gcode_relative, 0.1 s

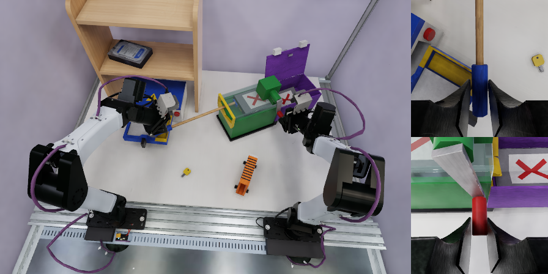R 398 -285 120, 82 40 -41, 44 -90 0, 19. L 303 168 150, 35 -61 -71, -88 -47 -4, 21. Camera -180 0 888, 52 2 -85, 6 -100 2

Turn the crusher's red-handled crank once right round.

T1 G91 G1 X3.5 Y-6.8 Z4.8 A0.2 B0.0 C0.0 S0.0
T2 G91 G1 X0.0 Y0.0 Z0.0 A0.0 B0.0 C0.0 S0.0
